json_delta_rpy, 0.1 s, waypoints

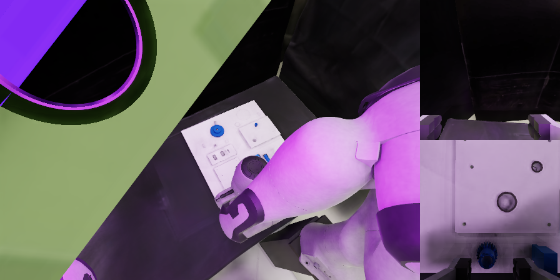R 289 -124 38, 1 0 -100, -12 -99 0, 38. L 463 259 495, 85 2 -53, 1 -100 -2, 78. Camera 197 71 813, 39 -26 -89, -55 -83 0

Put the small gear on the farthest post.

{"right": {"position": {"x": 6.3, "y": 3.6, "z": -5.2}, "rotation": {"roll": 0.3, "pitch": 0.6, "yaw": -0.3}, "grip": 0.53}, "left": {"position": {"x": -0.1, "y": -0.1, "z": 0.1}, "rotation": {"roll": -0.1, "pitch": 0.0, "yaw": -0.1}}}
